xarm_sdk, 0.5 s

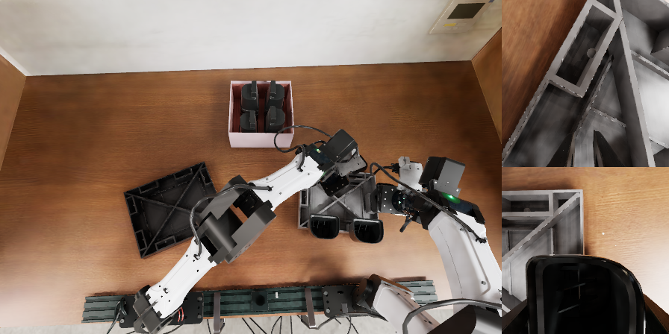R 244 -344 87, 33 -4 -94, -14 -99 0, 62. L 311 -238 26, 0 -52 -86, -92 -33 20, 13. Camera 66 22 794, 37 -1 -93, -4 -100 -1
right.set_servo_cartesian([244.4, -344.2, 87.4, -179.8, -19.5, -8.1])
right.set_gripper_position(552)
left.set_servo_cartesian([310.9, -237.8, 26.0, 166.9, -28.5, -63.8])
left.set_gripper_position(115)

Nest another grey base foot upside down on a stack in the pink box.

right.set_servo_cartesian([254.4, -348.3, 152.4, -180.7, -22.6, -7.8])
right.set_gripper_position(493)
left.set_servo_cartesian([302.5, -225.7, 0.0, 166.4, -25.3, -63.6])
left.set_gripper_position(116)
